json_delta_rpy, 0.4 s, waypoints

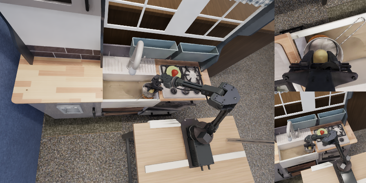R 261 205 -14, 0 -1 -100, 25 97 -1, 31. Camera 0 499 700, 32 -26 -91, -9 -96 25

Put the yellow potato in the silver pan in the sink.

{"arm": {"position": {"x": 3.0, "y": 4.1, "z": -10.5}, "rotation": {"roll": 0.3, "pitch": -0.4, "yaw": -0.5}, "grip": 0.36}}
